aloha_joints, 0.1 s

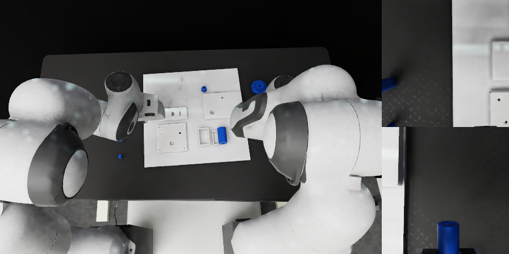R joints 1 11 -7 -157 8 170 29, 390 -299 77, 3 0 -100, 5 -100 0, 13. L joints -9 10 -5 -152 6 162 24, 407 144 99, 1 1 -100, 2 -100 -1, 36. Camera 15 -39 1057, 35 0 -94, -4 -100 -1
[-0.158, 0.166, -0.088, -2.657, 0.099, 2.830, 0.427, 0.46, 0.018, 0.197, -0.114, -2.744, 0.138, 2.965, 0.504, 0.17]

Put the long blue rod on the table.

[-0.245, 0.328, -0.119, -2.424, 0.088, 2.748, 0.319, 0.50, -0.066, 0.325, -0.071, -2.686, 0.176, 3.008, 0.417, 0.00]
